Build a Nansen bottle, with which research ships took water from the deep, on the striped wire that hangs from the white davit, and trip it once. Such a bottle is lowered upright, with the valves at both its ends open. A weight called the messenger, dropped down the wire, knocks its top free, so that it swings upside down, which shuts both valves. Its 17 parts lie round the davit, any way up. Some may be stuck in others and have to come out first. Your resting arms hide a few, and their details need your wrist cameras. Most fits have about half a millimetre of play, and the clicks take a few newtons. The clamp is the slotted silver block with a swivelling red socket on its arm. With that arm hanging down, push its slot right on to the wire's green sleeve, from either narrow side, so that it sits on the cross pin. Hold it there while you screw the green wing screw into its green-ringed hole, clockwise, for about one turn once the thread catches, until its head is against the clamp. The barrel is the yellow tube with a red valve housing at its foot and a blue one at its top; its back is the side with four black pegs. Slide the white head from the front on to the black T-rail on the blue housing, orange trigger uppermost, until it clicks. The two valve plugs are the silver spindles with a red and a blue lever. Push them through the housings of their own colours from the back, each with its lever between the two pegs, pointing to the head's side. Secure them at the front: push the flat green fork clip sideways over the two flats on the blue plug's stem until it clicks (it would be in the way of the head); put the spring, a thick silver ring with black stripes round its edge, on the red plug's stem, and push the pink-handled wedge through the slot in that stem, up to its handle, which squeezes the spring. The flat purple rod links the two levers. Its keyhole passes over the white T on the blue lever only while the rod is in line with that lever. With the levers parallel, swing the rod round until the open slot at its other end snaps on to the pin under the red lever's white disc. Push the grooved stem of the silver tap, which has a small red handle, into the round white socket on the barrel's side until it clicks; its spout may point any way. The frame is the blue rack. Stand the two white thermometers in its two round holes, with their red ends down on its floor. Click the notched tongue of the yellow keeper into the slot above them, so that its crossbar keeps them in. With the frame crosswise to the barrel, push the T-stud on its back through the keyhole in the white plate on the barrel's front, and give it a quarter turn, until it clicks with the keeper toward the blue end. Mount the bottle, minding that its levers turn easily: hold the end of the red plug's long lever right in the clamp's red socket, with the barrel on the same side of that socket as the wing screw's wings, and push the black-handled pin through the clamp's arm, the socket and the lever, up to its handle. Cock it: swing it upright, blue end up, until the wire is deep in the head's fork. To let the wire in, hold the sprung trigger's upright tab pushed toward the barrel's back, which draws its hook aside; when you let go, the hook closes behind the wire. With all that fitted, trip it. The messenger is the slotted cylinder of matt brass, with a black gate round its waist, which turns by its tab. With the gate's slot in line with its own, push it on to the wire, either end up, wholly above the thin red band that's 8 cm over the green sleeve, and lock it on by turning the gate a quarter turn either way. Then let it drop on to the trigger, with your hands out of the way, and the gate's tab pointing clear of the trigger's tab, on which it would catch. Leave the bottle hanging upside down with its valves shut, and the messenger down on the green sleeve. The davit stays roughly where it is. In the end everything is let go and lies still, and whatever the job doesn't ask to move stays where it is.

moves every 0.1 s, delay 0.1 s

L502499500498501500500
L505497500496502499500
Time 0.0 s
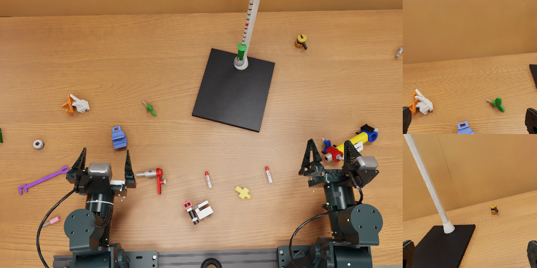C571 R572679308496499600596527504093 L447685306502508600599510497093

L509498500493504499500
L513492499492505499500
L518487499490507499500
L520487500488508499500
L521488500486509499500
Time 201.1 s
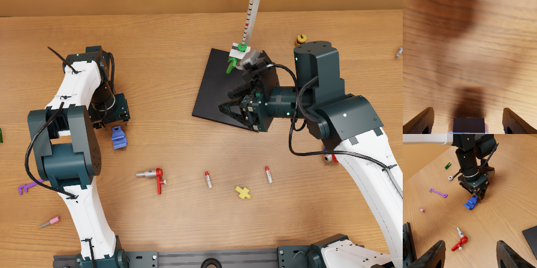C571 R513654322416548525546538581044 L440729334506598479596501528057

L502503499
L502502500
L502501500
L502501500
L502501500
L502501500
L502501500
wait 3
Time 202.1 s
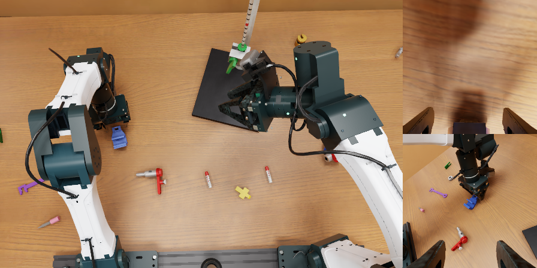C571 R513654322416548525546538581044 L440730334506597478596501527057

hold
hold
L500500500500500500460
L500500500500500500460
L500500500500500500464
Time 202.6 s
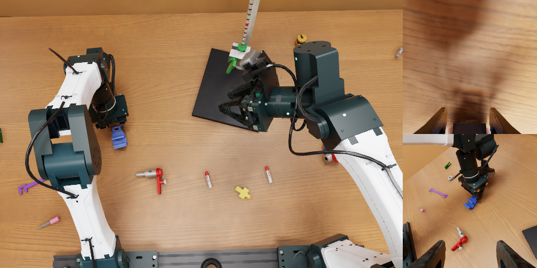C571 R513654322416548525546538581044 L440730334506597478596500527024

L500500500500500500477
L500500500500500500477
L500500500500500500477
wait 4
R497505502 L500490505502499500490
R494510505498500499500 L499480509504499500490
R491512504 L500477510505500500490
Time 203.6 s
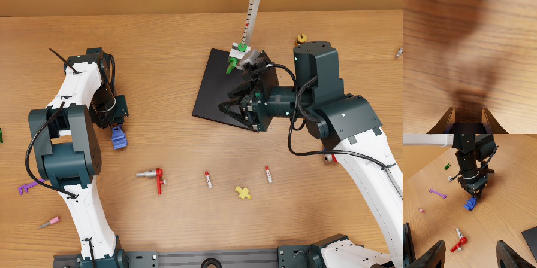C571 R512655323416548525546537581044 L440730334506597478596500527024

R487509503 L500475509504500500490
R486505501500500500500 L505470508505499499490
R487505501 L509466511508498499490
R490506500 L515464512511497497490
R492505500 L520462512513495495490
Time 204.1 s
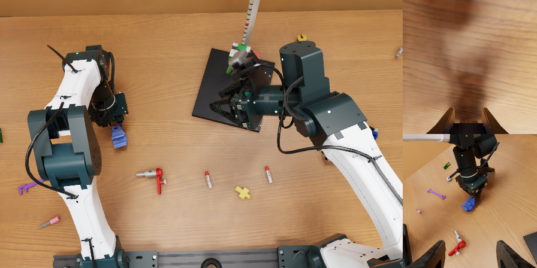C571 R508658324416548524545537581044 L442726334508597479596498527024

R495502500 L526458515516493492490
R496500499 L530457516518491490490
R497499499 L524465512514493492490
R497498499 L526463510513493490490
R498498499501500500500 L529462511514493488490
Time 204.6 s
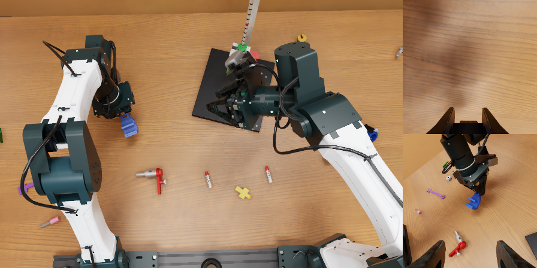C571 R507659324416549524546538581044 L450716340517598497594484532024

R498498499 L526464509513493489490
R498498498 L529459508513494488490
R498498498 L531456507514494487490
R498498498 L528460505512495488490
R498497498 L530456502512496486490
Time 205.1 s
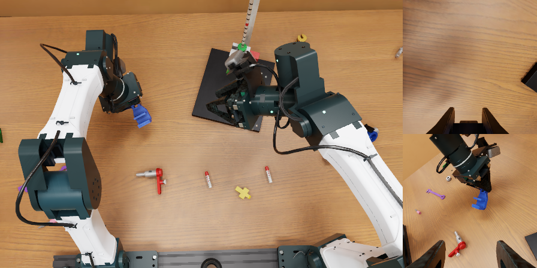C571 R507659324416548525546538581044 L460706344530594514588467533024

R498497498 L530454502512496485490
R498497498 L528457500511497486490
R498497498 L530453498512498485490
R498497498 L531452495512498484490
R498497498 L529454494510499484490
